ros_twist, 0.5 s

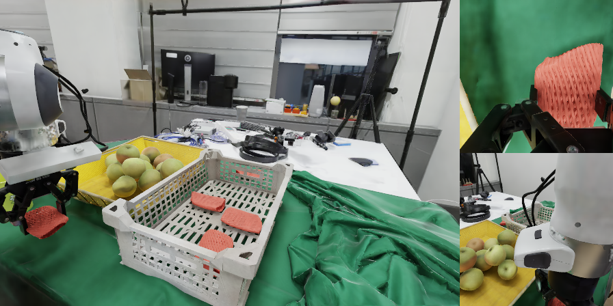R 291 194 49, -1 5 -100, -100 10 1, 60. Camera 93 -297 357, 86 38 -34, 42 -91 5

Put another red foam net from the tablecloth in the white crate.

twist: {linear: {x: 0.052, y: -0.051, z: 0.111}, angular: {x: 0.00, y: 0.00, z: 0.04}}
gripper: {position: 0.021}
